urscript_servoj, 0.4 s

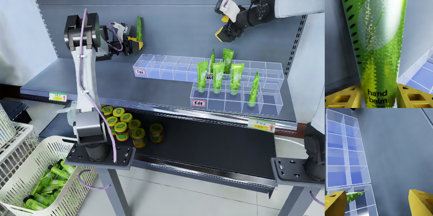R joints 21 100 79 -8 -25 -50, 451 -59 689, 59 68 -44, 78 -33 54, 60. L joints 15 136 86 39 67 9, 570 303 576, 61 -79 -8, -79 -61 3, 30. Camera -416 1 1016, 75 17 -64, 16 -98 -8
servoj([0.3722, 1.7461, 1.3722, -0.1357, -0.4281, -0.8680]) # right
rq_move(91) # right
servoj([0.2565, 2.3787, 1.5015, 0.6736, 1.1677, 0.1604]) # left
rq_move(172) # left

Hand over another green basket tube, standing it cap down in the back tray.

servoj([0.3971, 1.7087, 1.3383, -0.0287, -0.3714, -0.8683]) # right
rq_move(90) # right
servoj([0.1324, 2.4543, 1.6349, 0.7761, 1.2048, 0.2026]) # left
rq_move(255) # left
